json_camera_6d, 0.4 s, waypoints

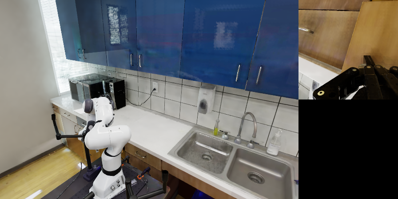R -324 409 1586, 90 26 35, -36 -4 93, 0. Camera 1080, 0 -93 -37
{"arm": {"position": [-0.324, 0.409, 1.586], "rotation": [-0.254, 0.966, -0.058, -0.358, -0.038, 0.933], "gripper": 0.000}}

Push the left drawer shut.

{"arm": {"position": [-0.292, 0.394, 1.626], "rotation": [-0.243, 0.968, -0.057, -0.363, -0.036, 0.931], "gripper": 0.000}}
